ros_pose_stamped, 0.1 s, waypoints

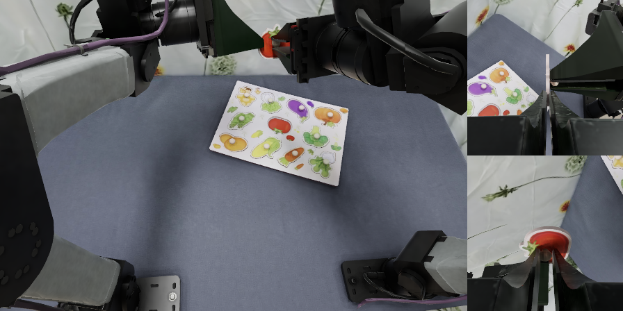R 329 -36 273, 83 13 -55, -54 -10 -83, 13. L 340 5 272, 17 -99 -1, -83 -14 54, 3. Camera -25 77 565, 48 -7 -88, -8 -100 4
right_pose: {position: {x: 0.3289, y: -0.0360, z: 0.2729}, orientation: {x: -0.674, y: 0.567, z: -0.312, w: 0.357}}
right_gripper: {position: 0.0126}
left_pose: {position: {x: 0.3402, y: 0.0046, z: 0.2720}, orientation: {x: 0.649, y: -0.288, z: 0.388, w: 0.588}}
left_gripper: {position: 0.0026}

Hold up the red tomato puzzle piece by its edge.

right_pose: {position: {x: 0.3297, y: -0.0355, z: 0.2738}, orientation: {x: -0.677, y: 0.563, z: -0.311, w: 0.358}}
right_gripper: {position: 0.0314}
left_pose: {position: {x: 0.3402, y: 0.0046, z: 0.2720}, orientation: {x: 0.648, y: -0.288, z: 0.388, w: 0.588}}
left_gripper: {position: 0.0000}
